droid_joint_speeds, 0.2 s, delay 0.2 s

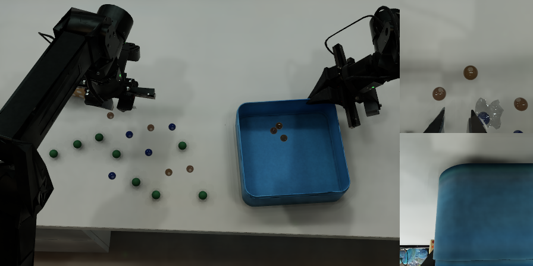R joints -1 137 118 -73 -41 84, 458 -193 56, -5 66 -75, -100 -7 1, 3. L joints -15 135 121 -76 -1 -6, 444 187 48, -1 1 -100, -16 -99 0, 21. Camera 26 0 872, 40 3 -91, 2 -100 -2

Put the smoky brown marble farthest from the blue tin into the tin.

[0.00, 0.00, 0.00, 0.00, 0.00, 0.00, 1.00, 0.07, -0.01, -0.04, 0.04, 0.00, 0.07, 0.78]
